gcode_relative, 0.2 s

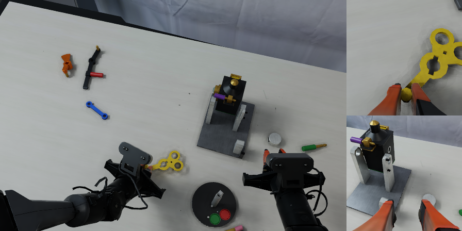R 350 -193 185, 84 22 -50, 25 -97 0, 28. L 290 99 34, 62 -17 -77, -25 -97 1, 11. Camera 68 -32 895, 41 10 -91, 25 -97 0

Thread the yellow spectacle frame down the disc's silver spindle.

T2 G91 G1 X-0.3 Y-0.3 Z0.3 A0.0 B0.0 C0.0 S0.0
